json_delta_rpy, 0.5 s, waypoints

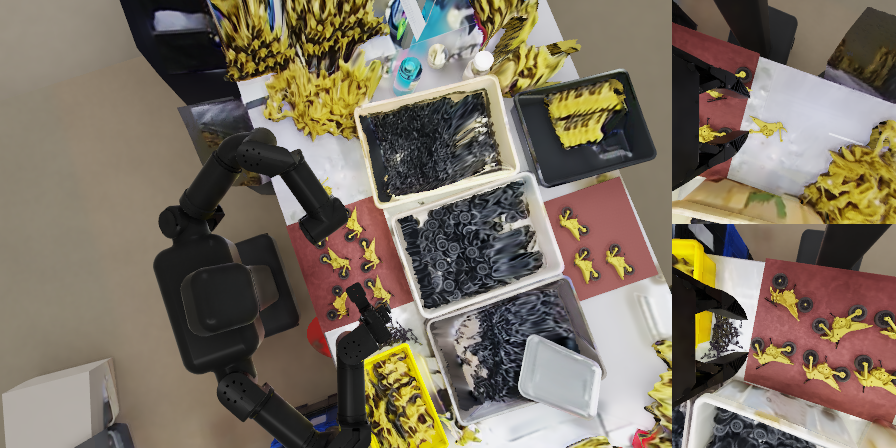R 408 -212 93, 8 0 -100, 97 23 8, 57. L 361 183 76, 3 24 -97, 96 26 9, 58. Camera 343 -13 1511, 3 8 -100, 94 -34 0

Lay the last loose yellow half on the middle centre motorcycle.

{"right": {"position": {"x": -0.1, "y": 0.2, "z": -0.5}, "rotation": {"roll": 0.1, "pitch": 0.0, "yaw": 0.5}, "grip": 0.62}, "left": {"position": {"x": 23.8, "y": 38.6, "z": -14.1}, "rotation": {"roll": 6.0, "pitch": 4.1, "yaw": -6.2}, "grip": 0.62}}
